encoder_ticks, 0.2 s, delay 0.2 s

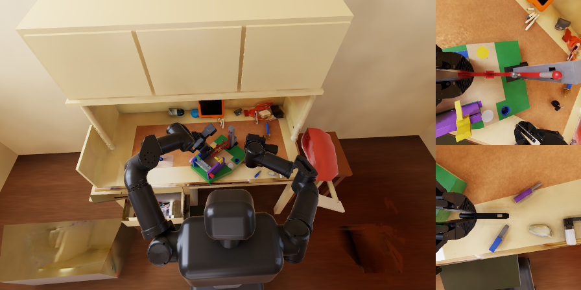R joints 109 -149 -103 -92 -165 -70 -86, 501 -173 34, -2 3 -100, -98 21 3, 10. L joints 57 159 41 -87 110 28 -12, 561 50 106, 26 -41 -87, -85 -53 0, 7. Camera -165 36 1249, 55 -2 -83, -5 -100 -1
3289,358,875,1000,171,1254,1069,10,2692,3858,2512,1055,3299,2366,1907,7

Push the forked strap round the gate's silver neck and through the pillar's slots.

3237,370,897,973,146,1233,1049,0,2692,3858,2512,1055,3299,2366,1907,0
